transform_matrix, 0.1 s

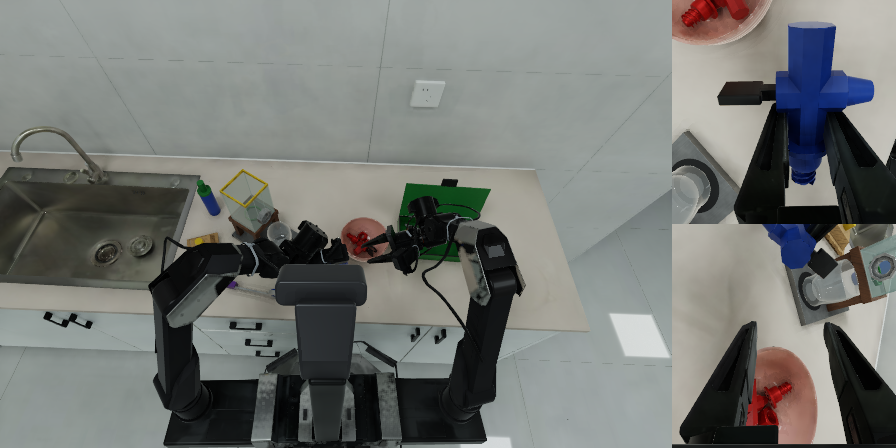R 318 -109 165, -8 90 -42, 58 39 71, 37. L 286 -4 140, 28 -50 -82, -95 -23 -19, 20. Camera -95 -14 981, 52 -1 -85, 0 -100 1
right matrix: -0.809 0.583 -0.081 0.318 0.189 0.387 0.902 -0.109 0.557 0.714 -0.423 0.165; gripper: 0.037
left matrix: 0.092 -0.954 0.285 0.286 -0.837 -0.229 -0.497 -0.004 0.540 -0.192 -0.820 0.140; gripper: 0.020

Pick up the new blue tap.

right matrix: -0.836 0.540 -0.104 0.312 0.149 0.404 0.903 -0.099 0.529 0.739 -0.418 0.169
left matrix: 0.083 -0.952 0.295 0.289 -0.835 -0.228 -0.500 -0.003 0.544 -0.205 -0.814 0.142; gripper: 0.000
